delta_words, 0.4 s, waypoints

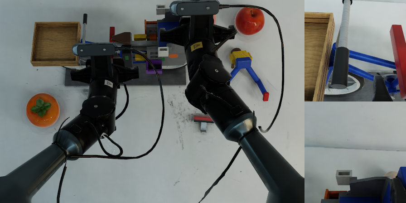R 85 671 438, -3 44 90, 100 -1 4, 14. L -103 778 392, -3 56 83, 100 0 4, 30. Camera 934, 0 94 34, 100 0 0

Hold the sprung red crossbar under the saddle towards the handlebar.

R left 1 up 28 near 3 tipaway 0 close 14 L right 16 down 2 near 3 cw 2 tipright 1 close 1
